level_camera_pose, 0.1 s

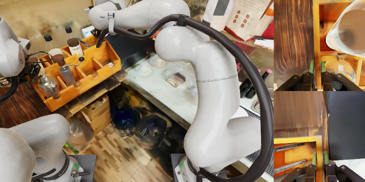R -225 509 887, -26 92 29, 73 -1 69, 12. L -493 513 513, -23 94 23, 72 1 69, 12. Camera 683, 0 75 66, 100 0 0
R444627472474592529573499569012 L377628378477594523572501569012

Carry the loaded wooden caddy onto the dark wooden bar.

R443629472473592529573500568000 L376629379477594524573500569000
